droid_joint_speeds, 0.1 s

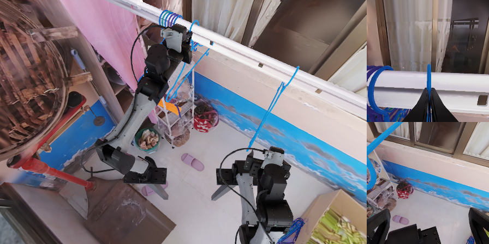R joints 0 5 66 -91 16 3, 25 -277 1312, 84 -28 -47, -27 -96 9, 98. L joints -28 80 90 -2 1 -1, 386 17 1564, 86 -49 16, -50 -87 1, 5. Camera -199 15 2034, 45 3 -89, 2 -100 -2

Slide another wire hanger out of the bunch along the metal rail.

[0.00, 0.00, 0.00, 0.00, 0.00, 0.00, 0.00, -1.05, 0.11, 0.04, 0.12, -0.97, 0.20, 1.00]
